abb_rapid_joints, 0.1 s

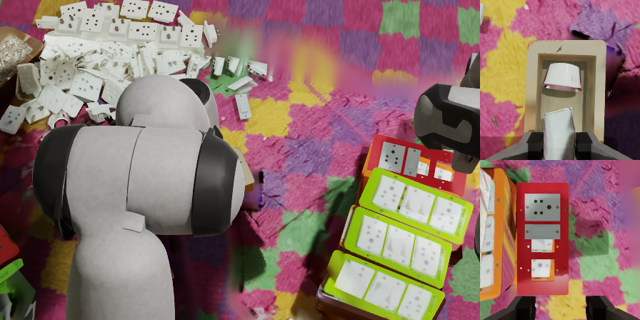R joints -16 36 11 -109 -11 145 -36, 624 -252 166, 0 0 -100, 99 -11 0, 39. L joints 2 37 0 -128 -4 165 111, 521 219 76, 0 -2 -100, -86 -50 1, 24. Camera -14 59 1318, 41 6 -91, 15 -99 0
T_ROB_R: MoveAbsJ [-15.8,36.4,10.8,-109.4,-11.1,144.7,-36.3], vmax, fine, tool0;
T_ROB_R: g_MoveTo 39.2;
T_ROB_L: MoveAbsJ [1.6,37.1,-0.2,-127.9,-4.5,165.1,111.1], vmax, fine, tool0;
T_ROB_L: g_MoveTo 24.1;

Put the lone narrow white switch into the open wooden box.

T_ROB_R: g_MoveTo 39.8;
T_ROB_L: MoveAbsJ [-0.3,40.4,1.3,-127.7,-3.5,168.2,110.3], vmax, fine, tool0;
T_ROB_L: g_MoveTo 17.3;
